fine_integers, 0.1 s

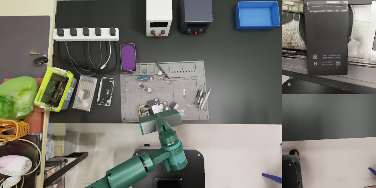R 434 -457 279, 22 0 -97, -5 -100 -1, 80. L 433 96 44, 23 6 -97, 26 -97 0, 72. Camera 421 140 814, 13 3 -99, 1 -100 -3
43440,-45739,27860,-31192,800,-3514,7996,43270,9632,4386,-30655,-4026,-3711,7160

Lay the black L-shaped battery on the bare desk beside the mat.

43440,-45743,27858,-31184,788,-3514,8000,43351,9825,4000,-30630,-4155,-3662,5711
